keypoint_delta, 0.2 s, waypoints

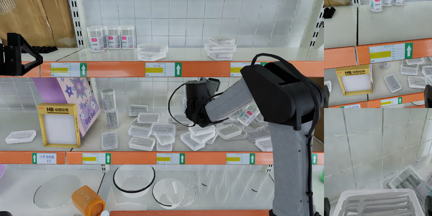R 209 331 712, 56 13 82, 83 -2 -56, 96. L -291 88 383, 14 33 93, 99 0 -15, 98. Camera 438, 0 46 89, 100 0 0

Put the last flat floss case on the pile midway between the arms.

R500500500519500487481501512 L500500500504501499495500501
